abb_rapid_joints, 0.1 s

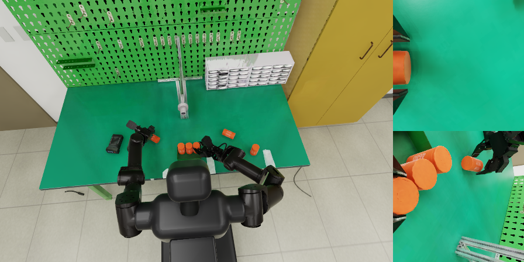R joints -29 -40 60 -94 -45 18 0, 508 -53 74, 60 63 -50, 73 -69 0, 46. L joints -43 11 -6 -41 78 31 51, 647 277 27, 44 5 -90, 75 -57 34, 66. Camera -185 -33 1394, 53 -2 -85, -7 -100 -3
T_ROB_R: MoveAbsJ [-29.3,-40.5,60.4,-93.9,-45.1,17.8,0.2], vmax, fine, tool0;
T_ROB_R: g_MoveTo 46.4;
T_ROB_L: MoveAbsJ [-42.9,11.0,-6.5,-41.2,78.2,31.1,51.4], vmax, fine, tool0;
T_ROB_L: g_MoveTo 65.7;

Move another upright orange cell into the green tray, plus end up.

T_ROB_R: MoveAbsJ [-29.1,-40.6,60.5,-93.9,-45.1,17.8,0.2], vmax, fine, tool0;
T_ROB_R: g_MoveTo 29.9;
T_ROB_L: MoveAbsJ [-42.8,10.8,-6.5,-41.3,78.2,31.1,51.4], vmax, fine, tool0;
T_ROB_L: g_MoveTo 65.9;
